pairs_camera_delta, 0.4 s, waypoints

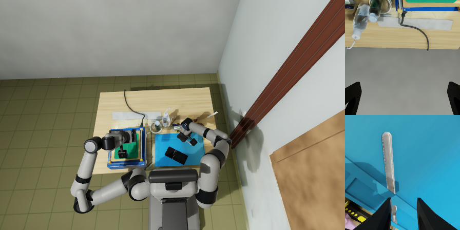R 87 184 1418, 0 48 88, -69 64 -35, 26. L -252 101 1007, 3 -12 99, -100 5 3, 89. Camera 1382, 0 -47 -88

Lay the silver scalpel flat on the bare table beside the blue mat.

R: position x=+6 y=-5 z=-2 rotation rx=+0.5 ry=-1.5 rz=-1.6 grip=+1
